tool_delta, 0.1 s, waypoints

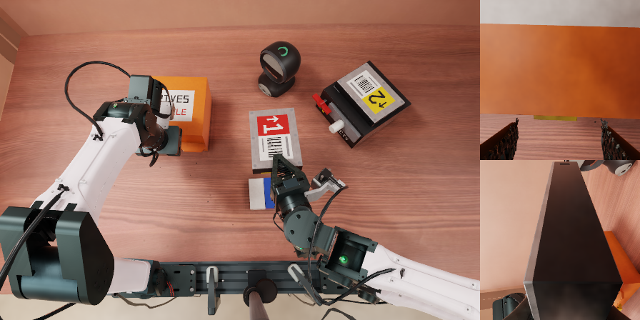R 68 579 184, -28 19 94, 7 98 -17, 26. L -200 685 261, 1 99 17, 100 0 -4, 57. Camera 787, -2 95 31, 100 2 0

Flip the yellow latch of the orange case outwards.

R499500500501499500474 L503498514499501500501
